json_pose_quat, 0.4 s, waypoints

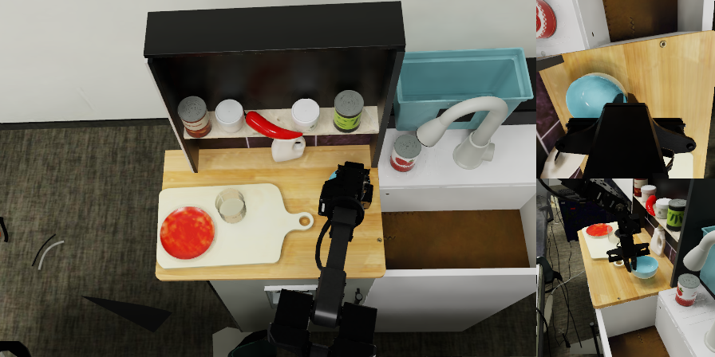R 323 -67 45, 13 -2 -99, -98 15 -13, 4. Camera -1 0 937, 39 7 -92, 1 -100 -7
{"arm": {"position": [0.323, -0.067, 0.045], "rotation": [0.043, -0.651, 0.756, -0.049], "gripper": 0.004}}

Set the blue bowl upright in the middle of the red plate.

{"arm": {"position": [0.311, -0.022, 0.081], "rotation": [0.046, -0.700, 0.711, -0.045], "gripper": 0.000}}
